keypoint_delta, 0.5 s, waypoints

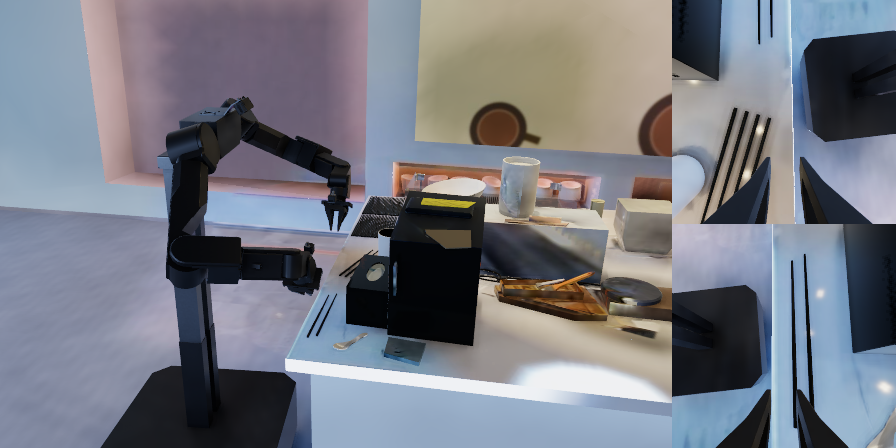R -82 768 1535, 11 81 57, 98 2 -22, 18. L -4 721 1935, -10 90 -43, -98 -1 22, 22. Camera 887, 0 34 94, 100 0 0

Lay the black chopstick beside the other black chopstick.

R495483493502504496510502494 L500501500496500501505499499
